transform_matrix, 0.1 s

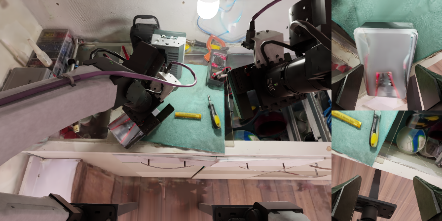R 258 -211 177, 38 13 -91, 33 -94 0, 86. L 276 73 63, 24 -14 -96, -74 -66 -9, 86. Camera 59 -13 567, 43 2 -90, 1 -100 -2
right matrix: 0.862 0.332 0.383 0.258 0.304 -0.943 0.134 -0.211 0.405 0.001 -0.914 0.177; gripper: 0.086
left matrix: 0.622 -0.744 0.244 0.276 -0.737 -0.661 -0.139 0.073 0.265 -0.093 -0.960 0.063; gripper: 0.086

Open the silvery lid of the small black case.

right matrix: 0.862 0.333 0.382 0.258 0.305 -0.943 0.134 -0.211 0.405 0.001 -0.914 0.177; gripper: 0.087
left matrix: 0.636 -0.740 0.219 0.279 -0.724 -0.670 -0.163 0.075 0.268 -0.055 -0.962 0.061; gripper: 0.087
